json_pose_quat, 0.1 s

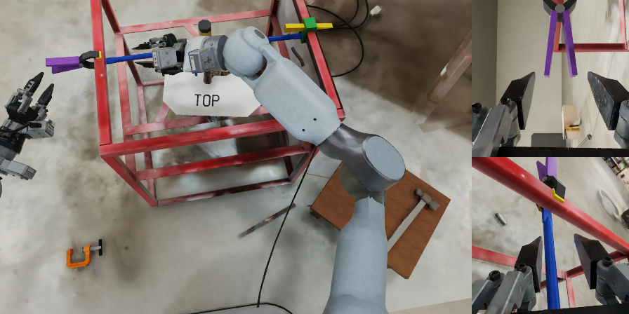R 702 112 609, 36 85 -38, 70 2 71, 32. L 673 346 577, 89 -46 -1, -1 0 -100, 49. Camera 170 -26 1297, 32 -9 -94, -14 -99 5
{"right": {"position": [0.702, 0.112, 0.609], "rotation": [0.079, -0.434, -0.710, -0.549], "gripper": 0.032}, "left": {"position": [0.673, 0.346, 0.577], "rotation": [0.365, -0.370, 0.605, -0.603], "gripper": 0.049}}

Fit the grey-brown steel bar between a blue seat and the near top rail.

{"left": {"position": [0.666, 0.348, 0.570], "rotation": [0.365, -0.365, 0.616, -0.596], "gripper": 0.089}}
